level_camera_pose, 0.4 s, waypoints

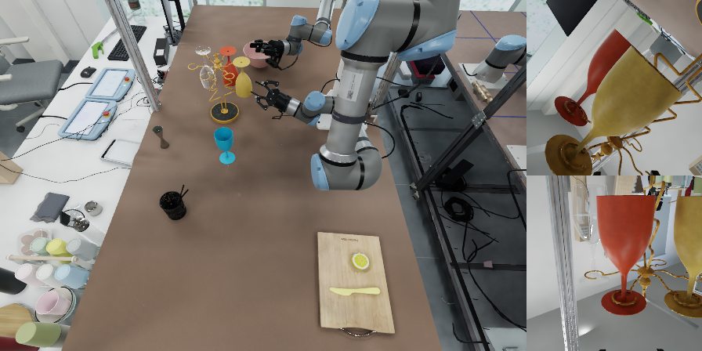R -38 754 1274, -75 -33 -57, 60 1 -80, 46. L -32 801 1027, -89 -25 39, -44 68 -59, 46. Camera 1021, 1 83 56, 100 -1 0
R490688568425467443560501420046 L492700507411475539456568441046

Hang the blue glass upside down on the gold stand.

L499705499407483531471587460046
